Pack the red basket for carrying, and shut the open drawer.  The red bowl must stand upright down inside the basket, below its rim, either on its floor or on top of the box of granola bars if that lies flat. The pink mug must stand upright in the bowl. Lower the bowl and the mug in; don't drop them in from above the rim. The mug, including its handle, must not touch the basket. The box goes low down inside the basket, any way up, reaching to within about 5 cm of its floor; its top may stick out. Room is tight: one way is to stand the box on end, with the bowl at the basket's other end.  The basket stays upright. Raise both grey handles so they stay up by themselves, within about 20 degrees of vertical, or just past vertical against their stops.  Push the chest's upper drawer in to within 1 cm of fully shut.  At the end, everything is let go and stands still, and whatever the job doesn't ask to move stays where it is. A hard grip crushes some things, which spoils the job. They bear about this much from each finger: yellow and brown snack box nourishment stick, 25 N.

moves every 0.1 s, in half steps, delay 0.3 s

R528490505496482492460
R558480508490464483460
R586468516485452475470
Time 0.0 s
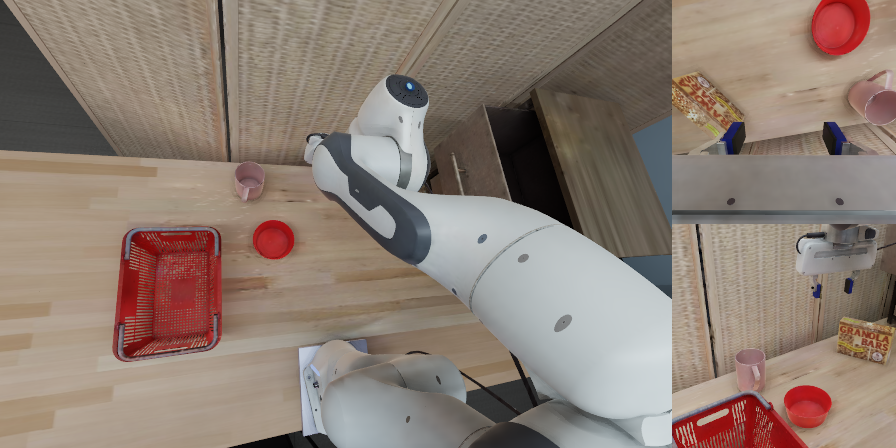C565 R546653330499600502600502493080e564547222

R592466517482444473489
R595472514483442471500
R599474512483442471500
R600480506485442473500
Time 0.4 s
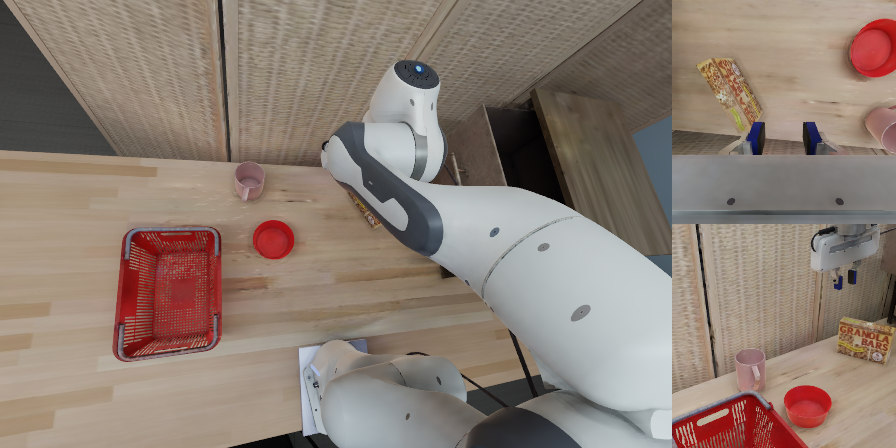C565 R561647332515599495595487528036e564547223

R600482503483442471500
R602488497483442471500
R602492492485442473500
R602496490486440474500
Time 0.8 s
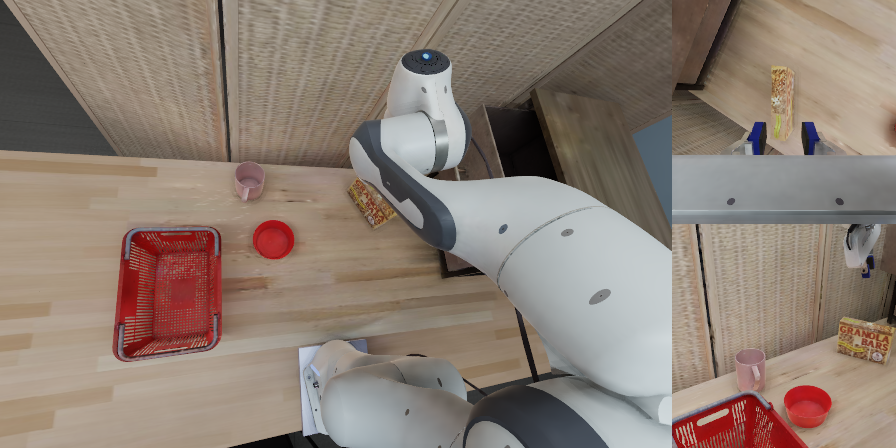C565 R582643334537593495570476568036e565547224

R603498491485440473500
R559500495491466484500
R516500499499492497500
R491496503
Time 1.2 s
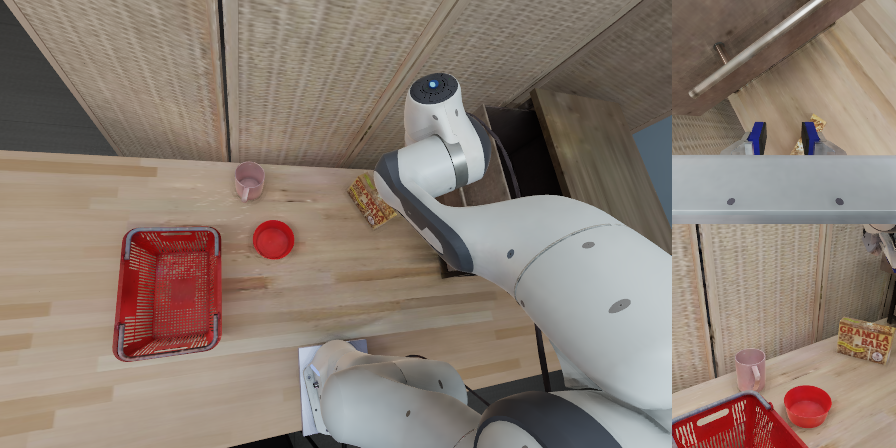C565 R603642332556583504528476593036e567547221

R494496501
hold
hold
hold
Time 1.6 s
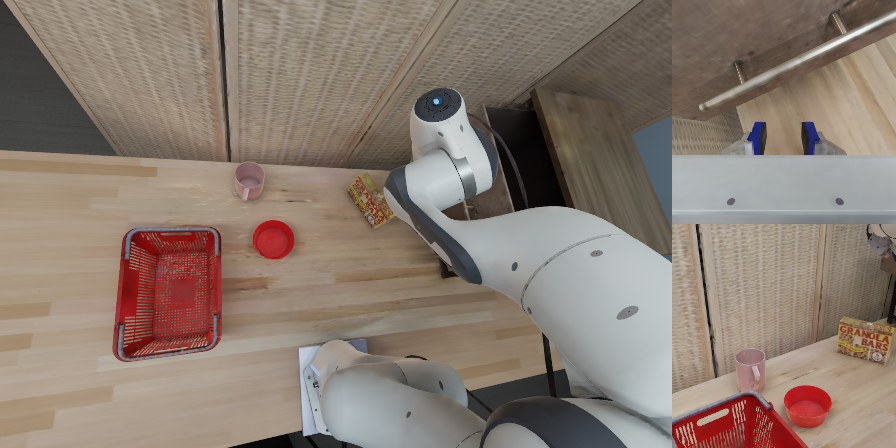C565 R605642332557582506524476594036e568547220

hold
R514500500
R529502500
R545502504
R550504508
R555502508
R556502510
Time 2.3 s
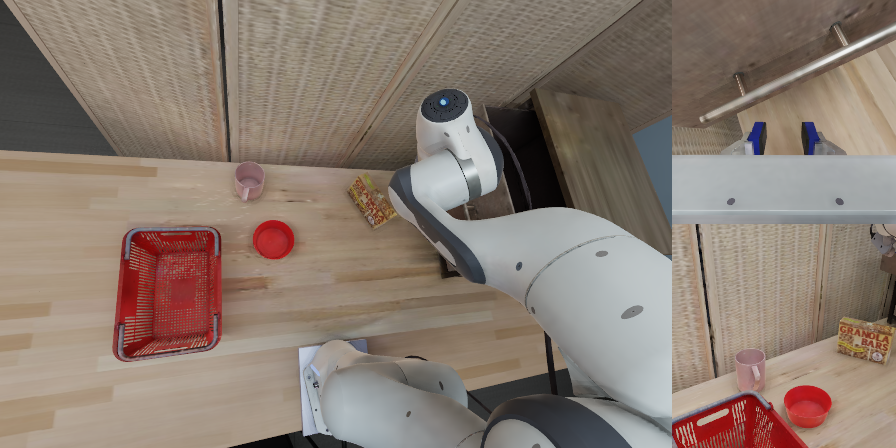C565 R610642332557582506525476594036e568547221

R562500509
R565500511
R562500509
R559498509
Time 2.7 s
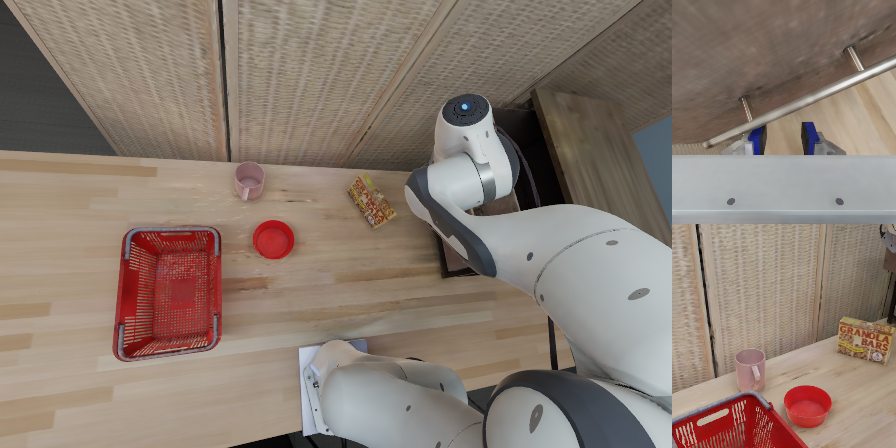C565 R621642333556582506525476594035e569547224

R550498508
R544498506
R524500504
R511500502
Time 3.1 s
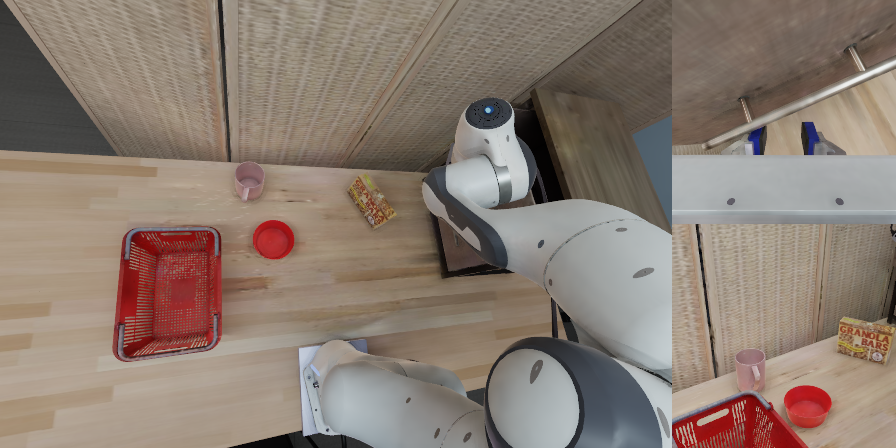C565 R632642334556582506525476594035e571548227

hold
hold
R508500503
R512500503
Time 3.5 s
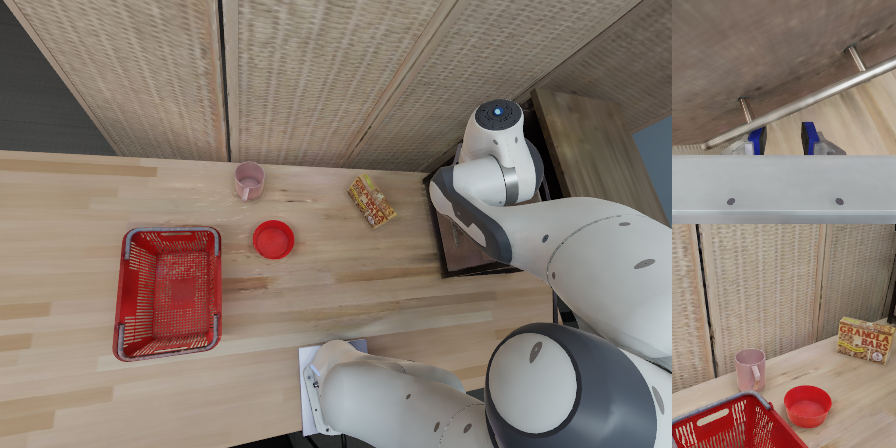C565 R635642335557582506525476594035e572548229

R518498502
R519498504
R515498503
R515498503
R516500501
R516500501
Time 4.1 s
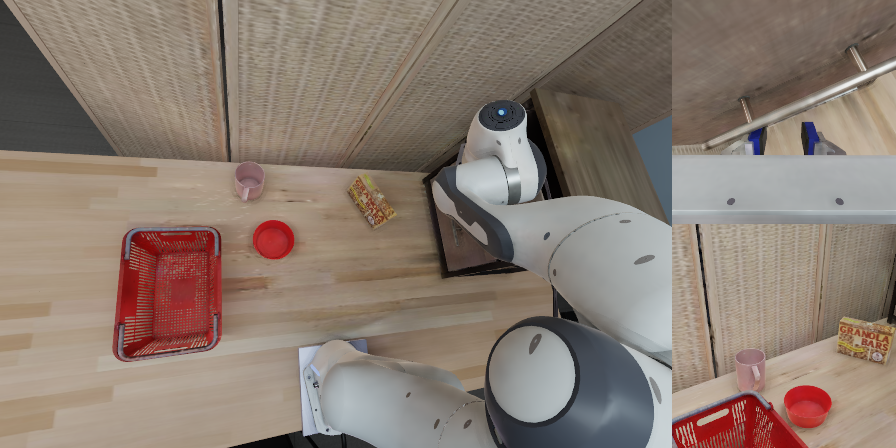C565 R637642335557582506525476594035e572548230

R516500501
R515498503
R515498503
R517500504
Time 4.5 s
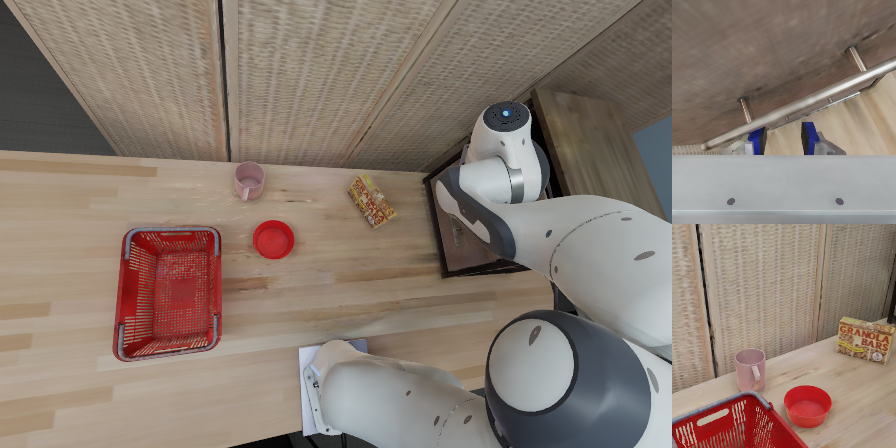C565 R640642335557582506524476594035e572548231

R517500504
R515500503
R515498503
R516498501
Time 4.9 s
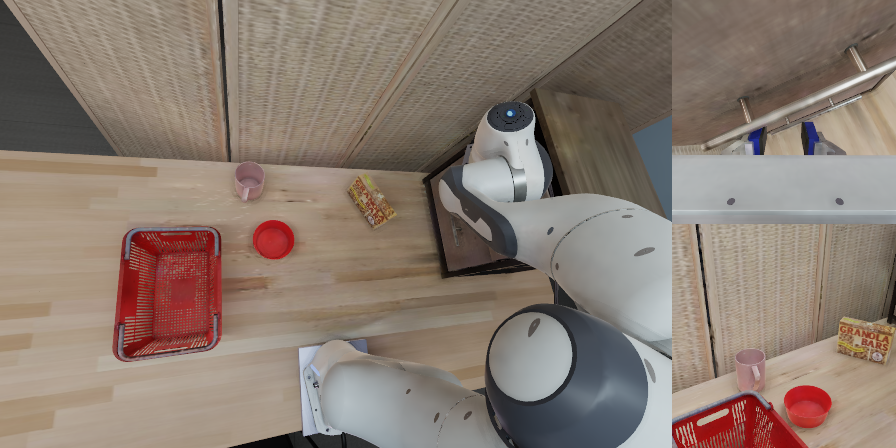C565 R642642336557582506525476594035e573549232

R516498501
R516498501
R516500501
R515500503
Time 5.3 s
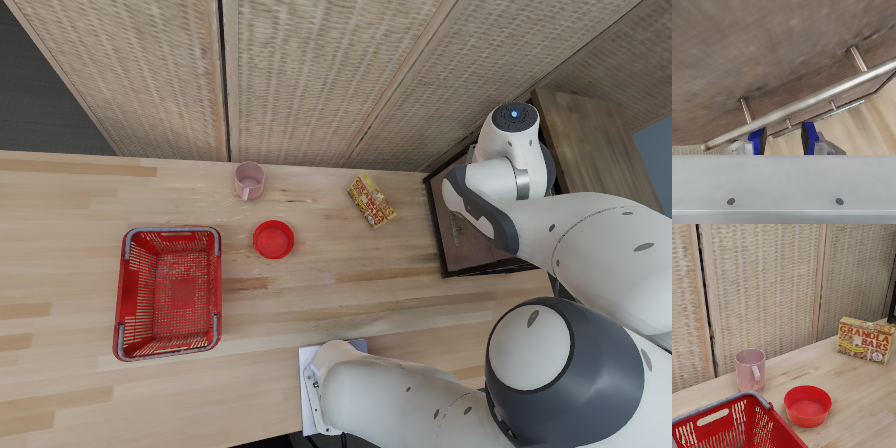C565 R645642336557582506524476594035e573549233

R516500501
R500500500
R500500500
hold
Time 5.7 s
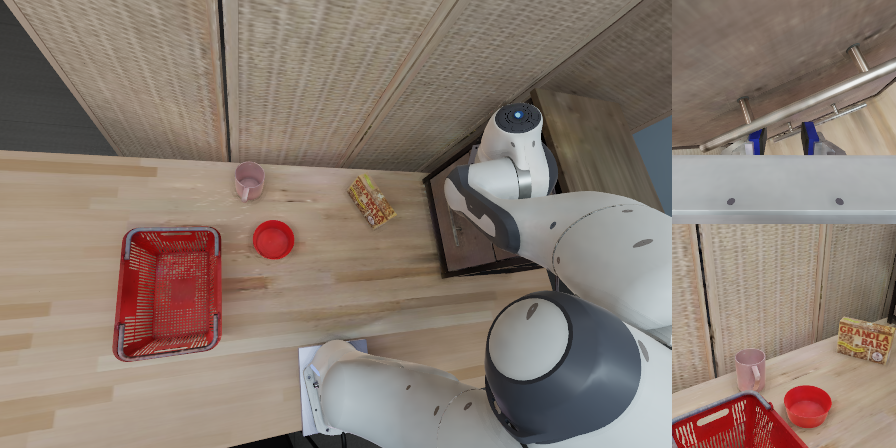C565 R646643336557582506524476594035e573549234

hold
R469500496
R437500493
R397504490499500502500
R389508489
R382522495493498510500
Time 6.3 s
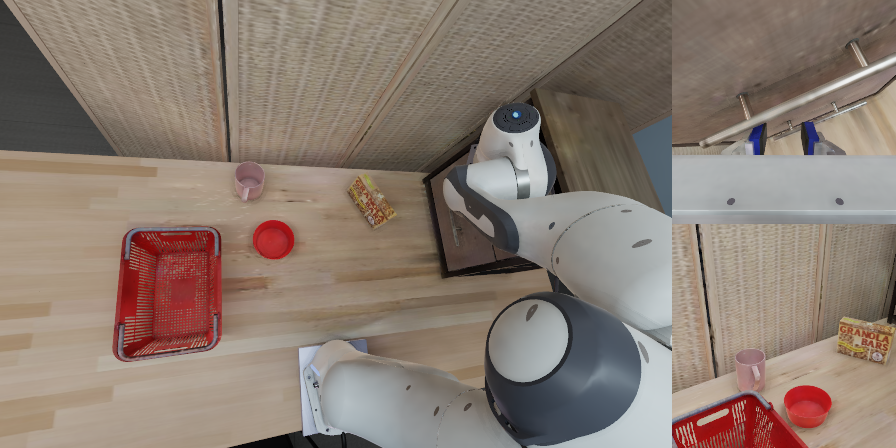C565 R640643336557582506524476594035e572549232

R376532500490498518500
R375536506490498522500
R375538506489498519500
R376542504489498519500
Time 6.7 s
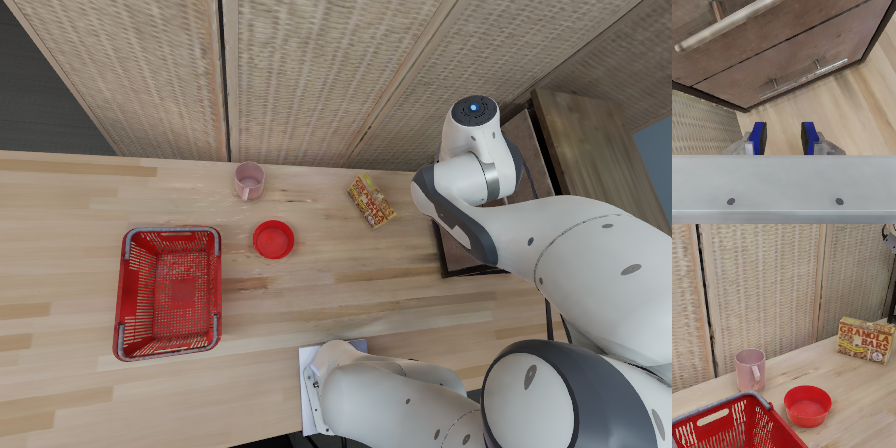C565 R616647335551586504525481595035e569548228

R376542504489498519500
R379544500489498519500
R381546493489498519500
R383550487489498519500
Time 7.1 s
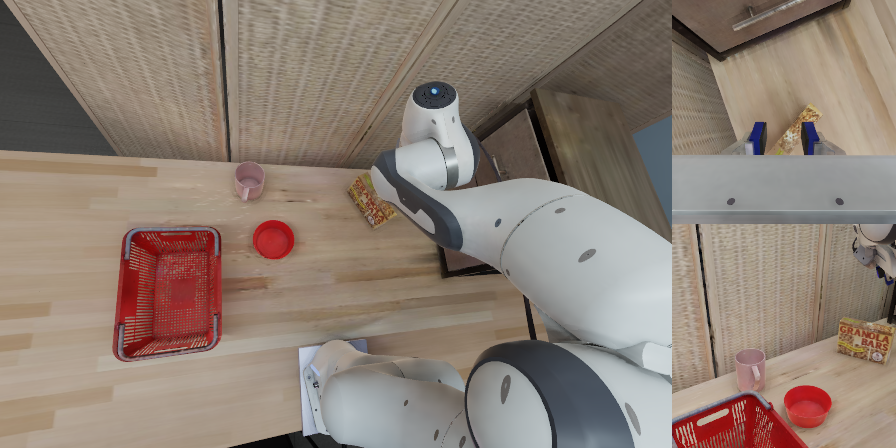C565 R589655336539592499525491597035e566548231

R384552481489498519500
R387558474489498519500
R389562470491498520500
R392564463491498520500
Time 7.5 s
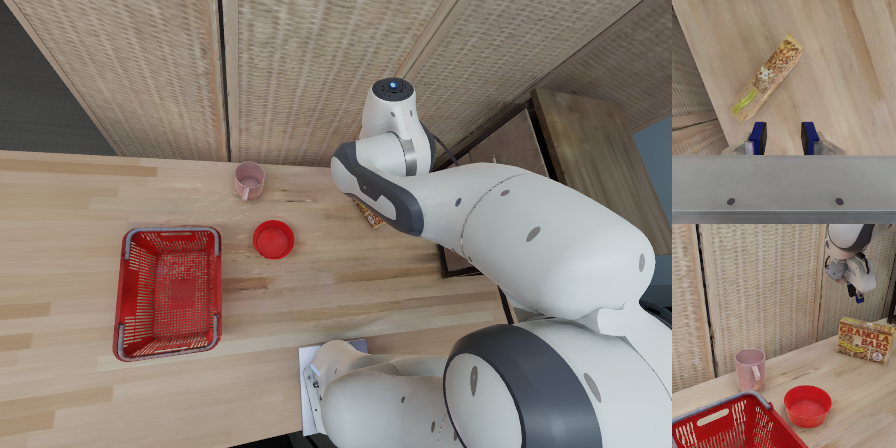C565 R565665334526596492523502597035e562549237

R395566459491498520500
R395568455491498520500
R395570455491496520500
R413562460493498517500
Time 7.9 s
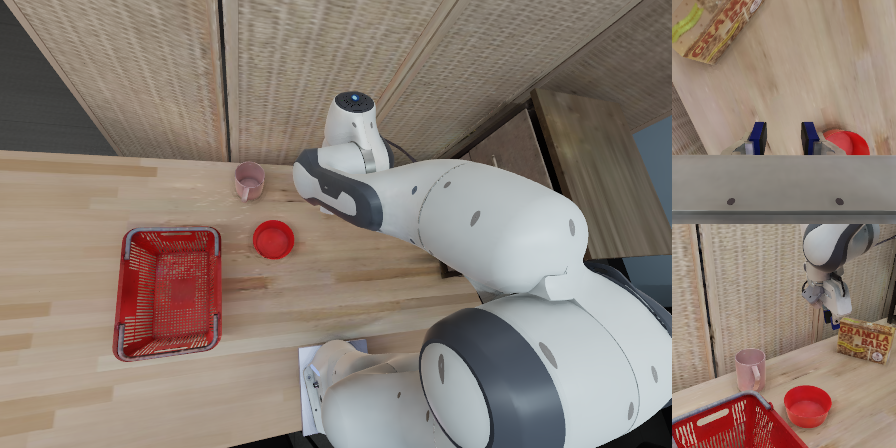C565 R542678326513598485521512597035e558551243

R429552469493498514500
R456536479495498511500
R466526486496500509500
R483512496
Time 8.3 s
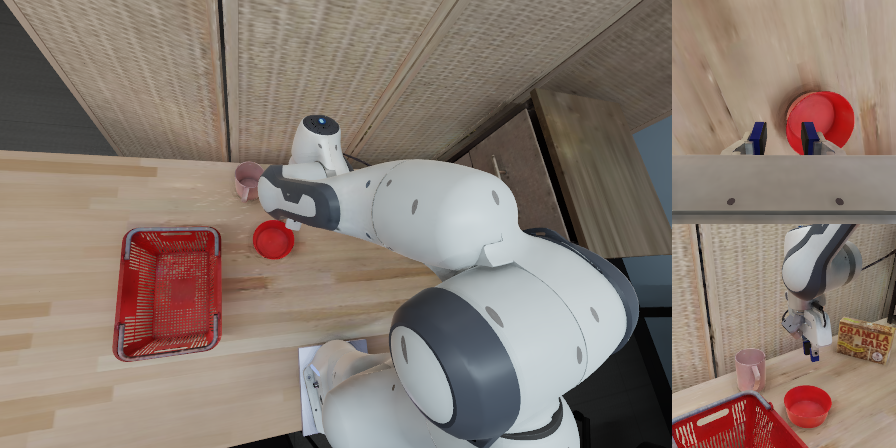C565 R524690318501598480517520597035e553554249

R494504498
R500500500
hold
hold
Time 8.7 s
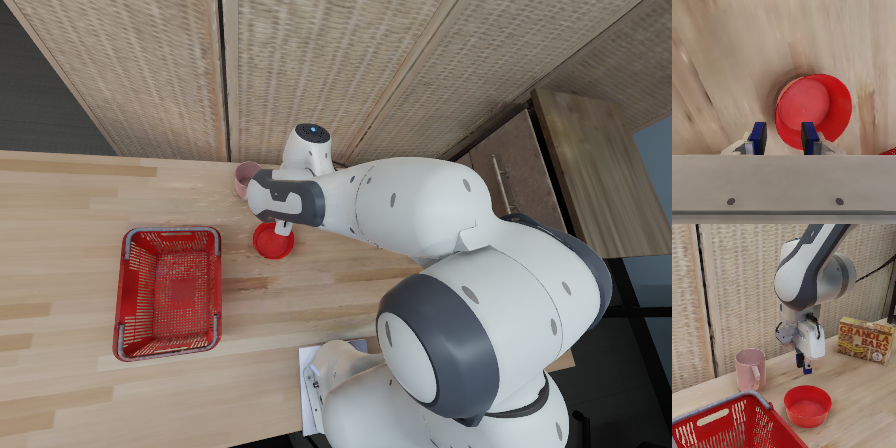C565 R519694317497598478516522596035e551555252

R487534491
R472568484498500503500
R475590487
R491582499
R503554507
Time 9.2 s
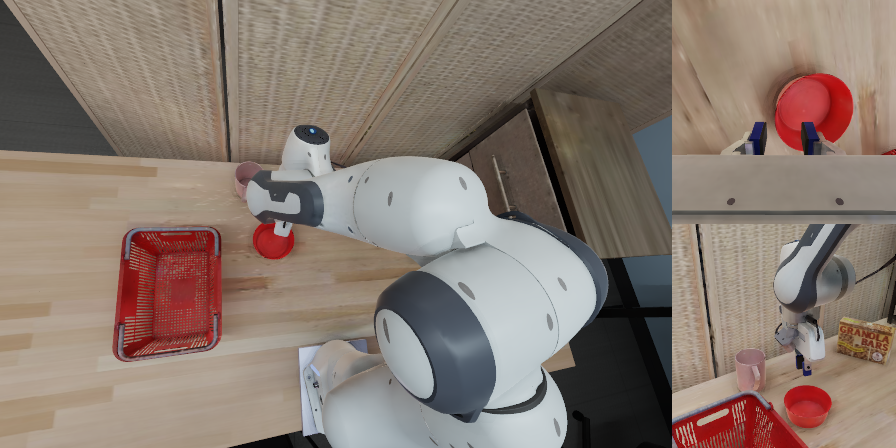C565 R517700315497597477516523596035e550558255

R499542502
R496522499
R497508501
hold
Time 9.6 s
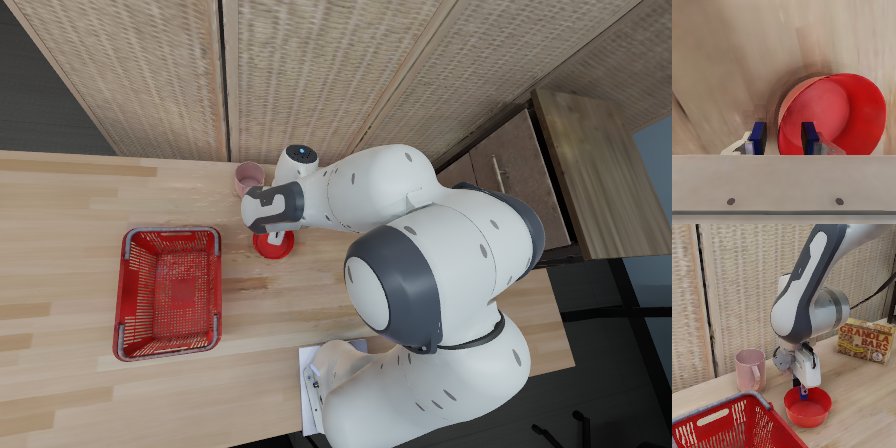C565 R516713314496597477516523596035e547564265

hold
hold
hold
hold
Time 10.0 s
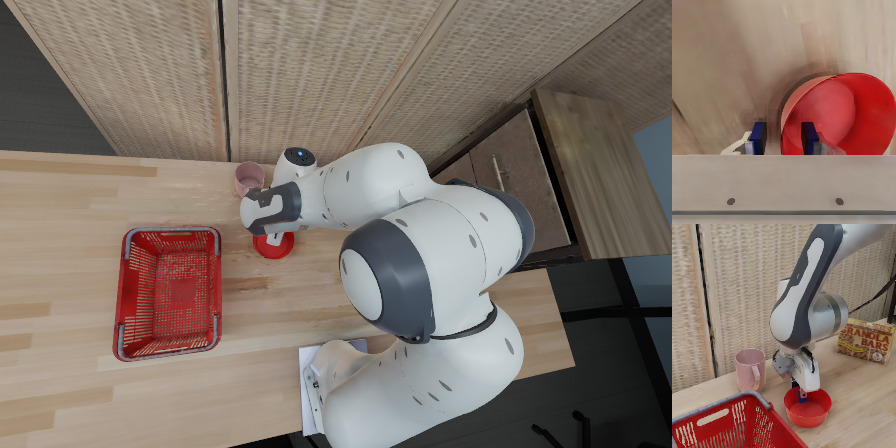C565 R516714314496597477516523596035e546566266

R500502500
R500504500
R500508500
R500512500
R499512502
R499512502
R499510502
R499510502
R500500500
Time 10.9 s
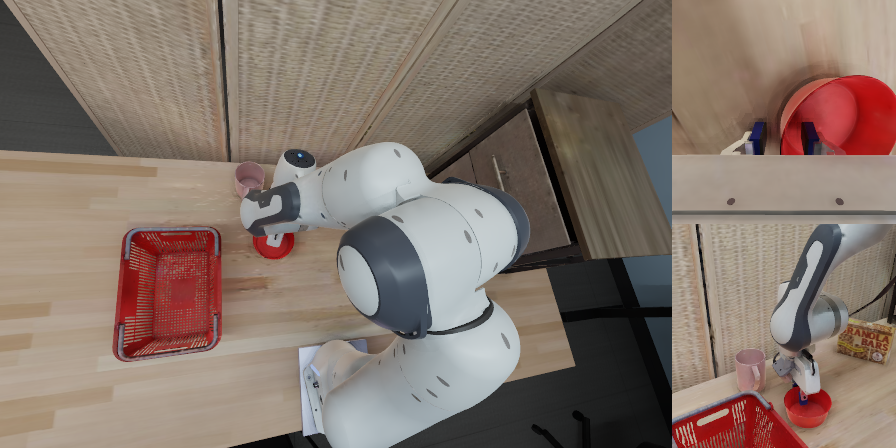C565 R516716314496597477516523596035e546566267

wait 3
R500500500500500500465
R500500500500500500465
R500500500500500500480
hold
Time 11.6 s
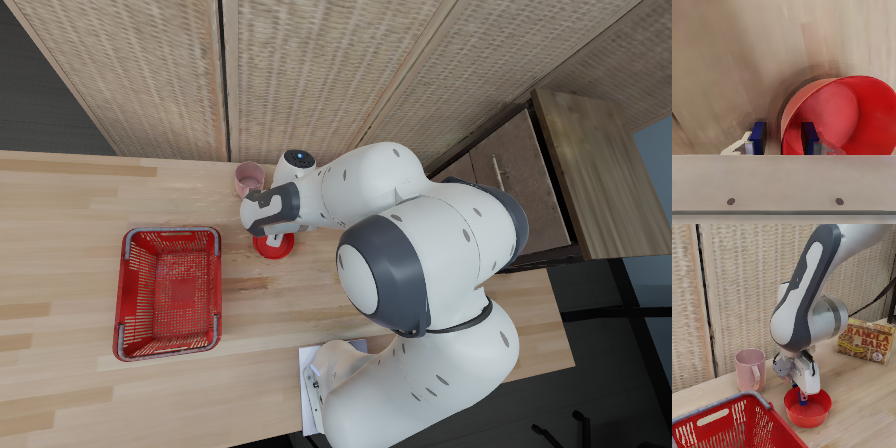C565 R516716314496597477516523596020e546567267

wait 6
R499486502
R496472502
R497432501
R499402497
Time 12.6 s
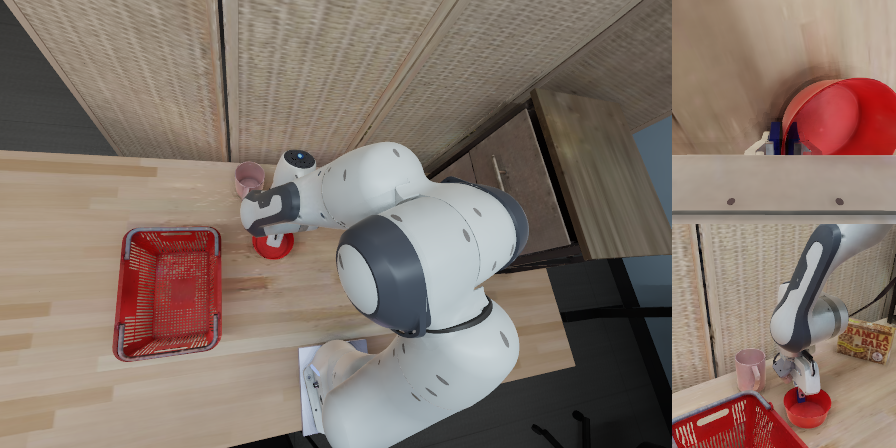C565 R516716314496597477516523596002e546565265

R502382497
R502384497
R502392497
R501392498
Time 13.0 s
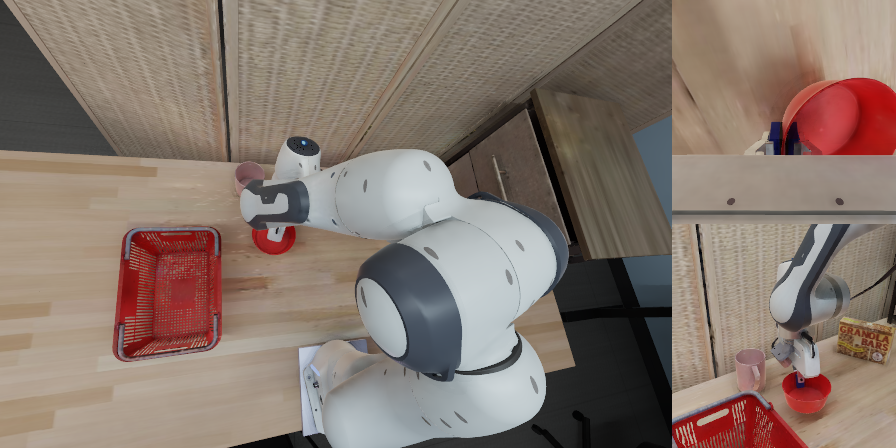C565 R516697315496597478516523596002e550558255

R488402489501500498499
R474414482
R439448461501492498499
R417470448503488499499
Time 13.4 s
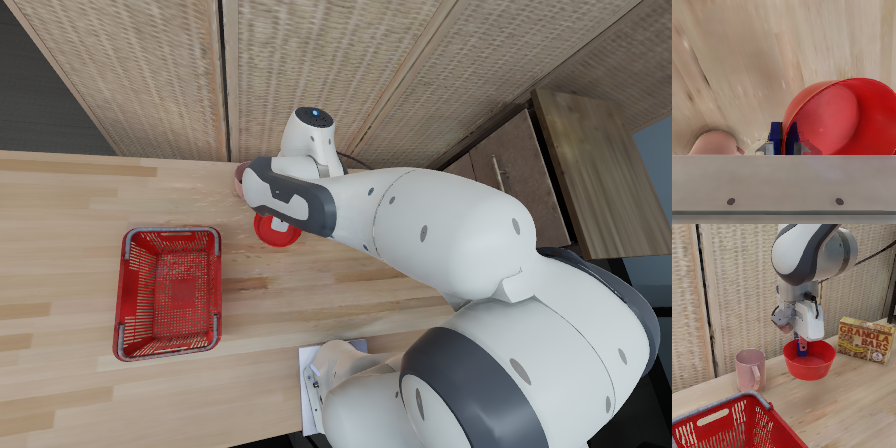C565 R515675314496597478516523596002e554551239

R394492435503488499499
R391500430503488499499
R395502423504488501499
R397502417504488501499
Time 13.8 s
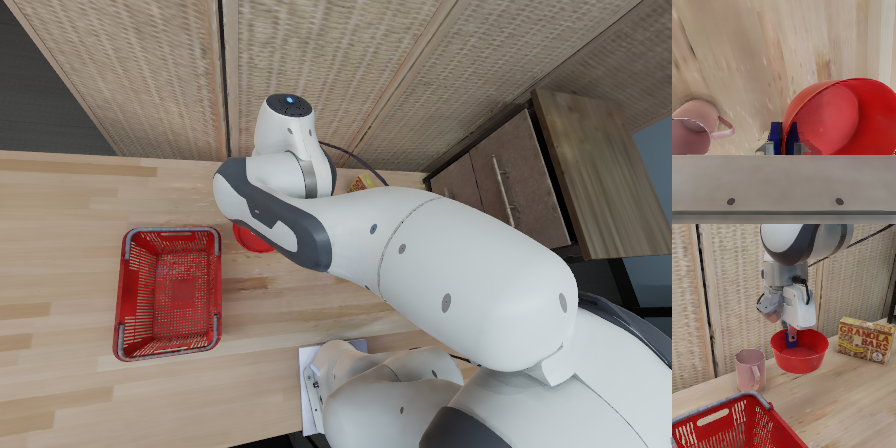C565 R499667304498598479508521597002e554548230

R405502408506488499499
R409500406504488498499
R427502419503488499499
R442506433503490499499
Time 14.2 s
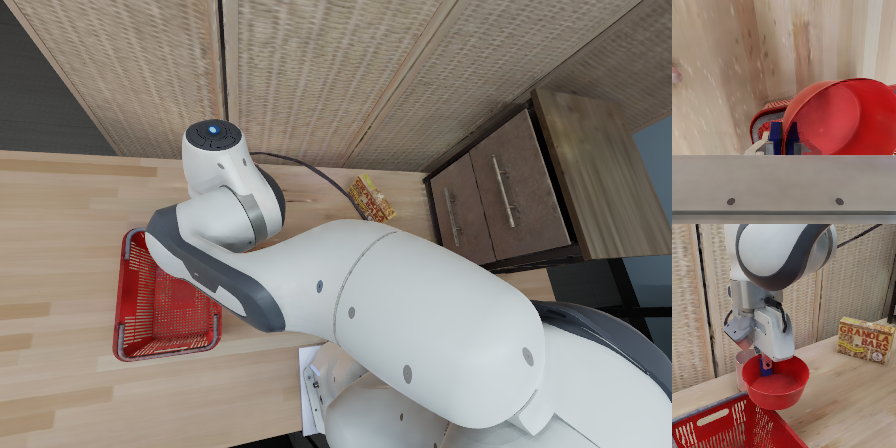C565 R477667286500598482498518598002e551548227

R461506458
R469506467503496499499
R486502488
R497502498
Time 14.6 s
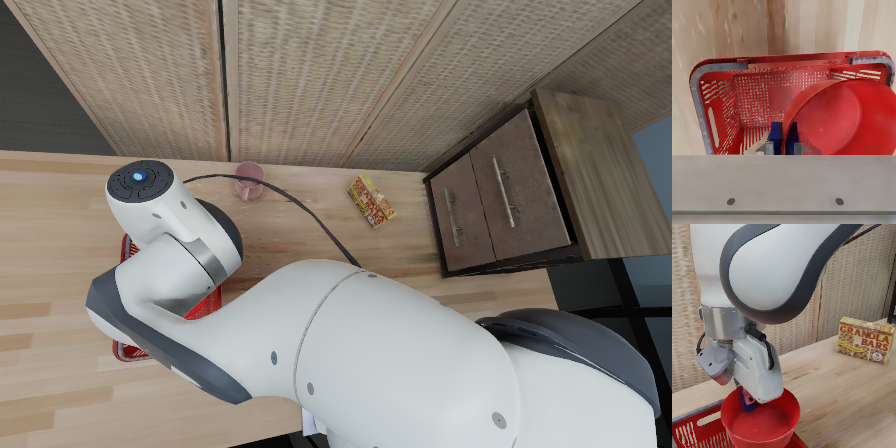C565 R465668271501599484491516598002e548549225

hold
hold
hold
hold
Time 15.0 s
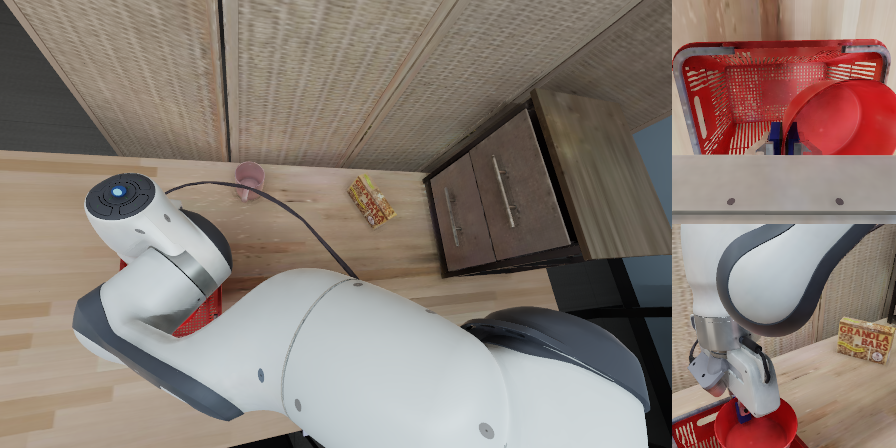C565 R463668270502599485490515598002e547549226

R485526483500498500499
R472550466500496500499
R477580470
R492588490
R501592506
R498592503
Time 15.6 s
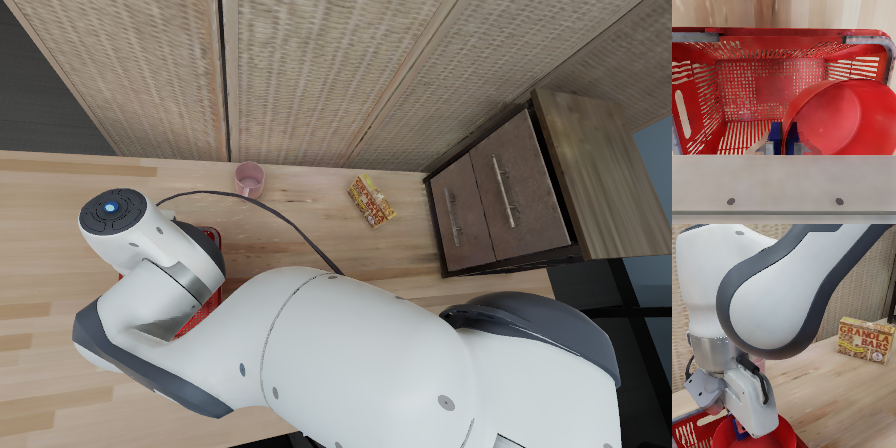C565 R459677264502599485488515598002e543551231

R497592501
R499592502
R496580502
R496568502
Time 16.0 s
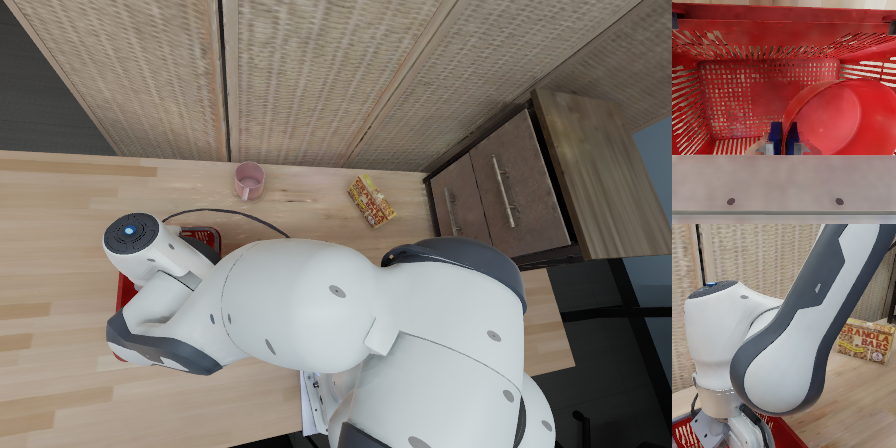C565 R460697265502599485488516598002e533557243

R496546502
R498536503
R498518503
R499504502
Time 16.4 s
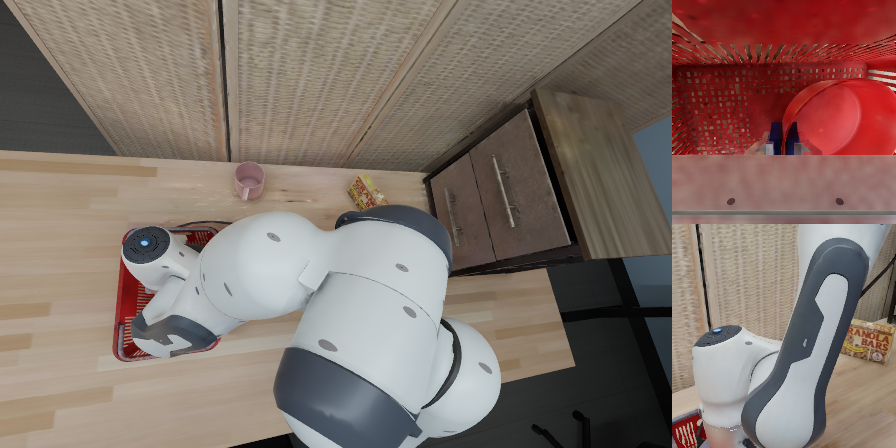C565 R460711264502599485488515598002e526565251

R499500502502500501534
R499500502502500501534
R502500501500500500524
R503500499500500500505
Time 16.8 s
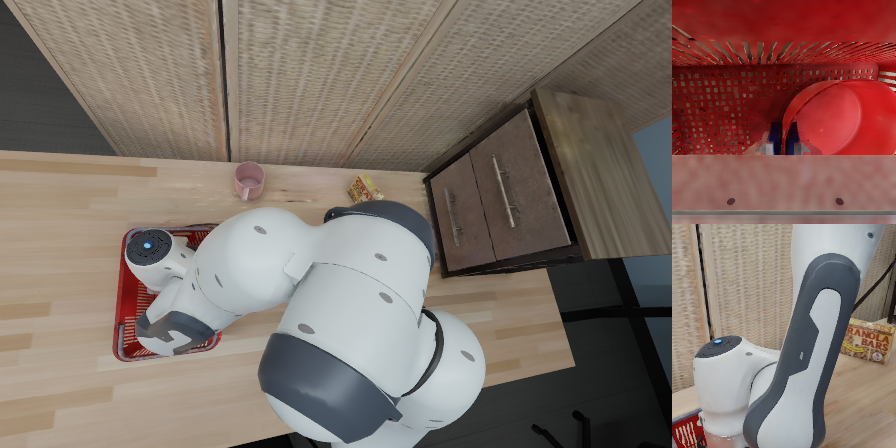C565 R459714265502599485488515598012e524567253

hold
hold
hold
hold
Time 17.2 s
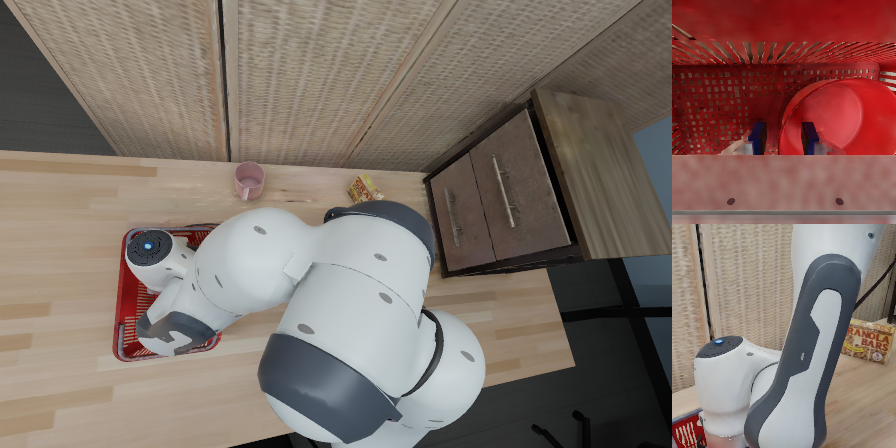C565 R460714265501599485488515598035e525565251

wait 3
R500468500
R500436500
R501400498
R502390497
R502390497
R501390498
R503398502
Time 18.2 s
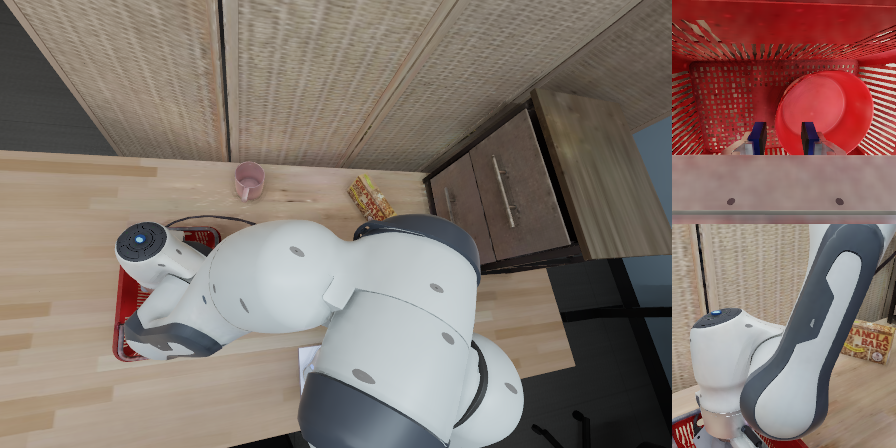C565 R459696265501599486487514598035e533558243

R504406508
R511432527497522498500
R513452541498542496500
R518478558501556496500
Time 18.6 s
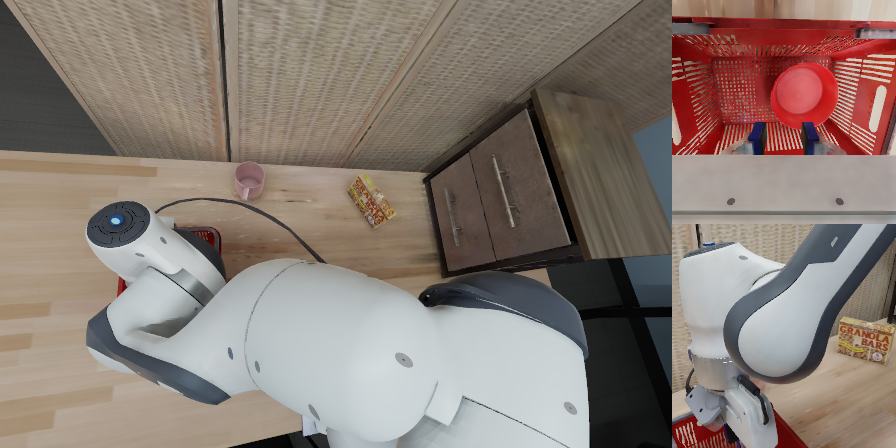C565 R460675266501599486488514598035e543551231

R521488565502562497500
R523496572501566498500
R524498575501566498500
R522502574501564496500
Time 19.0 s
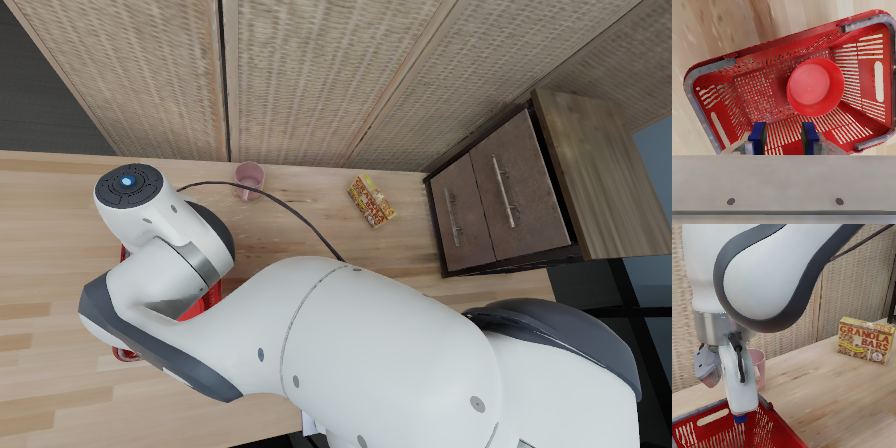C565 R464668278498599486527514595035e547549228

R523504572501564496500
R528508572501566496500
R531508572502566497500
R533510569502564497500
